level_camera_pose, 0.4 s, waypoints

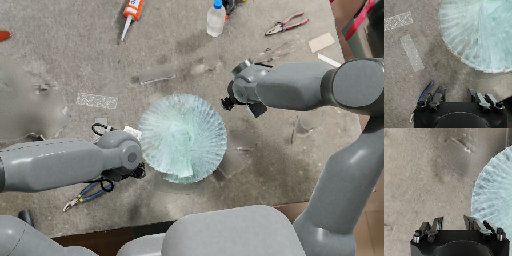R 126 1171 368, -7 99 16, -81 4 -59, 40. L -179 1071 138, -8 100 5, 93 9 -36, 40. Camera 1313, 0 97 23, 100 0 0
R532793342493599516419504441040 L455768285492600505593509464040

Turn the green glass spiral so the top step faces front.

R537782346493598517419504442089 L451758281492600506593510464089
